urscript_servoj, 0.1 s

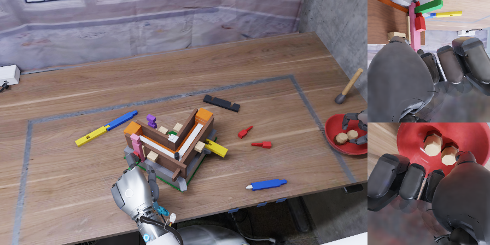R joints -81 -70 16 -60 -29 49 6, 427 -558 68, 11 17 -98, -99 2 -11, 38, tips -33 -134 249, -32 -182 251, -8 -135 151, 11 -139 143, 32 -146 135. L joints 86 16 41 -127 68 54 28, 421 120 158, 77 -18 -61, 54 70 47, 26, tips -21 150 239, -20 183 240, 0 141 147, 18 144 139, 35 150 128. Camera 48 86 883, 55 -12 -83, -21 -98 0
servoj([-1.4063, -1.2249, 0.2871, -1.0529, -0.4976, 0.8585, 0.1125]) # right
rq_move(155) # right
set_thumb([-0.033, -0.134, 0.249]) # right
set_index([-0.032, -0.182, 0.251]) # right
set_middle([-0.008, -0.135, 0.151]) # right
set_ring([0.011, -0.139, 0.143]) # right
set_little([0.032, -0.146, 0.135]) # right
servoj([1.5011, 0.2827, 0.7234, -2.2217, 1.1844, 0.9417, 0.4824]) # left
rq_move(186) # left
set_thumb([-0.021, 0.150, 0.239]) # left
set_index([-0.020, 0.183, 0.240]) # left
set_middle([0.000, 0.141, 0.147]) # left
set_ring([0.018, 0.144, 0.139]) # left
set_little([0.035, 0.150, 0.128]) # left

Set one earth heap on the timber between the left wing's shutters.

servoj([-1.2221, -1.1833, 0.1642, -0.9118, -0.6528, 0.9651, -0.0117]) # right
rq_move(148) # right
set_thumb([-0.033, -0.134, 0.248]) # right
rq_move(189) # left
set_ring([0.018, 0.145, 0.138]) # left
